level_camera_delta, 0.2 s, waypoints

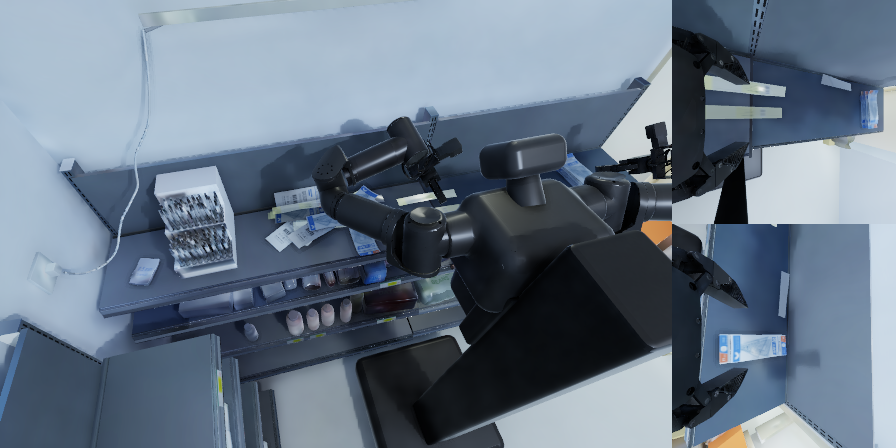R 998 884 937, -20 73 65, 96 1 28, 103. L 371 917 836, 49 86 12, 24 0 -97, 102. Camera 1027, 0 80 60, 100 0 0

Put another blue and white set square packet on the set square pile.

R500500500 L489503503500499501501
